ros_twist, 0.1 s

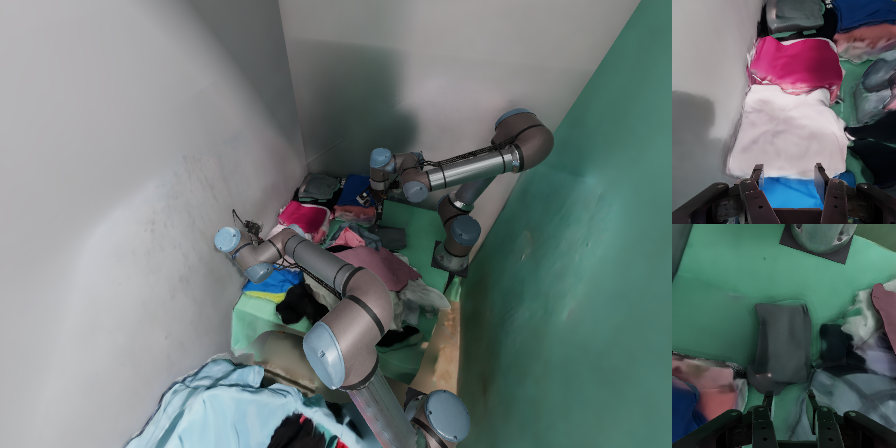R 363 -322 177, -9 1 -100, -28 96 3, 35. L 732 19 172, 2 -51 -86, -100 -5 0, 55. Camera 233 546 1101, 24 -61 -75, -93 -36 0

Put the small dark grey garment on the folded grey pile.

right_twist: {linear: {x: 0.001, y: -0.001, z: 0.004}, angular: {x: -0.01, y: 0.00, z: -0.03}}
right_gripper: {position: 0.034}
left_twist: {linear: {x: 0.004, y: -0.004, z: -0.001}, angular: {x: 0.00, y: 0.00, z: 0.00}}
left_gripper: {position: 0.055}
